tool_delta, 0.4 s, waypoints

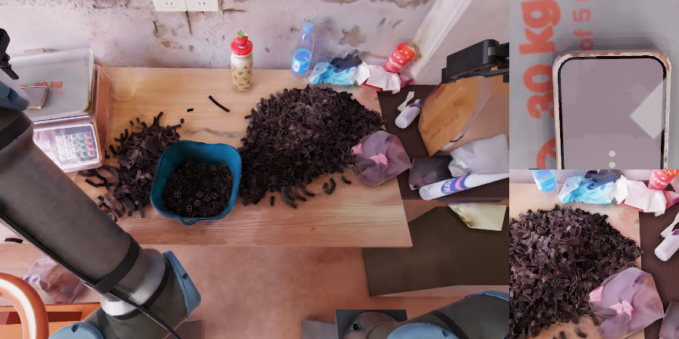R 323 317 308, -2 88 48, 100 0 3, 87. L -645 611 527, 0 100 -1, 8 -1 -100, 87. Camera 750, 1 90 44, 100 -1 0

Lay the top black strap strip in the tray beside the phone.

L643540471500500529501
